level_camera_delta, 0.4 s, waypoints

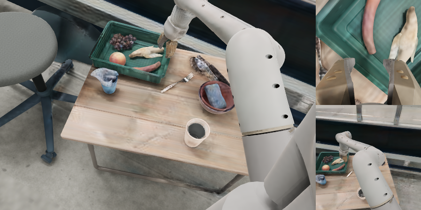R 117 749 798, -23 97 -2, -50 -10 86, 63. Camera 859, 10 82 56, 99 -12 0

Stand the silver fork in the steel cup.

R562510445480493517485
